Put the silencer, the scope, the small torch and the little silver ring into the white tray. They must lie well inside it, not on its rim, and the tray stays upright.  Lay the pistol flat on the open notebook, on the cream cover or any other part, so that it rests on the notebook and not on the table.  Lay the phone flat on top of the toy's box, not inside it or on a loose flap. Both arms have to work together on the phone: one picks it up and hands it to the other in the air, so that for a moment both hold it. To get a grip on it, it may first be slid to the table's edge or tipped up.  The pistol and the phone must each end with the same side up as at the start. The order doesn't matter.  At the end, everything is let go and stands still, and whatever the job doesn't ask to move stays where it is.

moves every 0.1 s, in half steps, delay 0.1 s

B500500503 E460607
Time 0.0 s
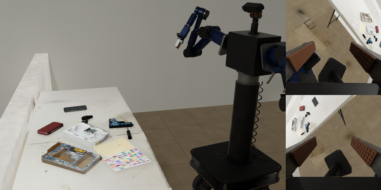C520 R567622846452583472519541589076 L664624606447582478424465554076 E498539

E460607
E483565
E499516
hold
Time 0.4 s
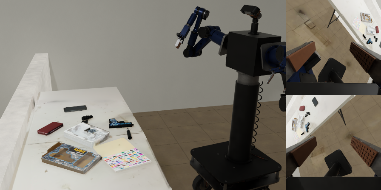C520 R566622846452583472519541589076 L664624606447582478424465554076 E492555

B505500500
B510500500
B515500500
B518500500
B519501500
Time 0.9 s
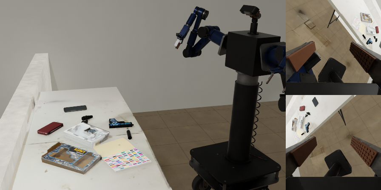C520 R564622845452583472519541589076 L661624605447582478424465554076 E492555

B520501500
B520501500
B520501500
B520501500
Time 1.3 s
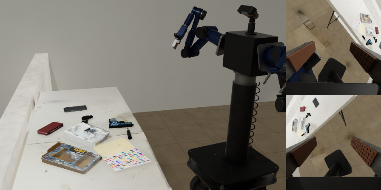C520 R560622843452583472519541589076 L657624603447582478424465554076 E492555

B519501500
B519501500
B519501500
B520501500
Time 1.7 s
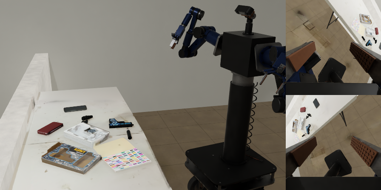C520 R555622841452583472519541589076 L652624601447582478424465554076 E492555

B520501500
B520501500
B520501500
B520501500
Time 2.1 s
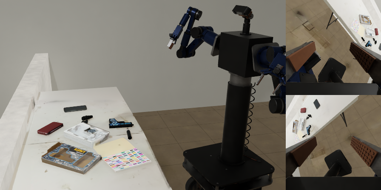C520 R550622839452583472519541589076 L648624600447582478424465554076 E492555

B520501500
B520501500
B519501500
B519501500
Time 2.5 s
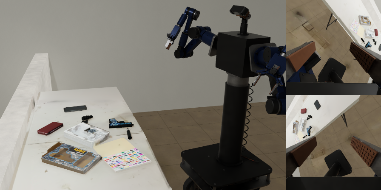C520 R546622837452583472519541589076 L643624598447582478424465554076 E492555

B519501500
B519501500
B520501500
B520501500
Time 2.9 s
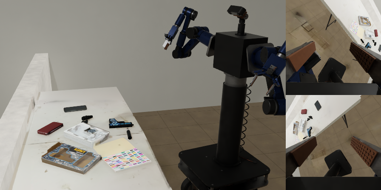C520 R541622836452583472519541589076 L639624596447582478424465554076 E492555

B520501500
B520501500
B520501500
B520501500
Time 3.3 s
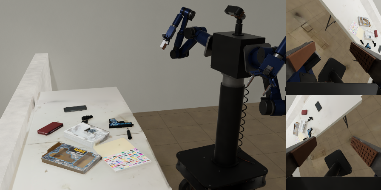C520 R537622834452583472519541589076 L634624594447582478424465554076 E492555

B520501500
B519501500
B519501501
B519502500
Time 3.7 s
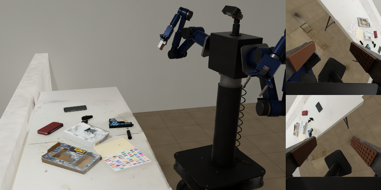C520 R532622832452583472519541589076 L629624592447582478424465554076 E492555

B519502500
B520501500
B520501500
B520501500
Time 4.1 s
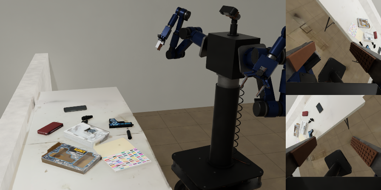C520 R528622830452583472519541589076 L625624590447582478424465554076 E492555

B520501500
B520501500
B520501500
B520501500
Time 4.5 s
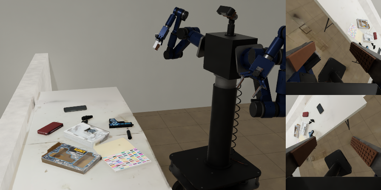C520 R523622828452583472519541589076 L620624588447582478424465554076 E492555

B519501500
B519501500
B519501500
B520501500
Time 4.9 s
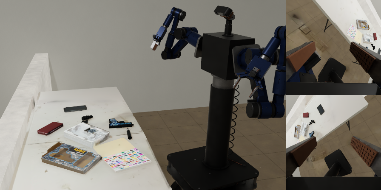C520 R518622826452583472519541589076 L616624586447582478424465554076 E492555

B520501500
B520501500
B520501500
B520501500
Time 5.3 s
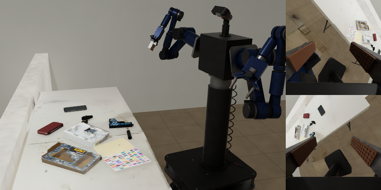C520 R514622824452583472519541589076 L611624584447582478424465554076 E492555

B519501500
B519501500
B519501500
B520501500
